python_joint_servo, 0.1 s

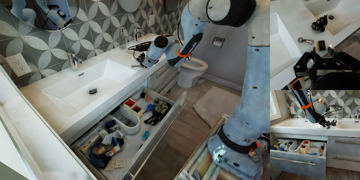R joints 2 22 -19 -120 -84 177 -86, 662 -134 21, 56 -32 -77, -42 -90 7, 55. Camera 59 527 524, 57 -51 -64, -67 -75 0
arm.servo_j([0.043, 0.386, -0.333, -2.092, -1.460, 3.082, -1.493])
arm.gripper.move(0.055)

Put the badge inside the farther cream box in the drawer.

arm.servo_j([0.044, 0.408, -0.336, -2.069, -1.471, 3.089, -1.482])
arm.gripper.move(0.054)
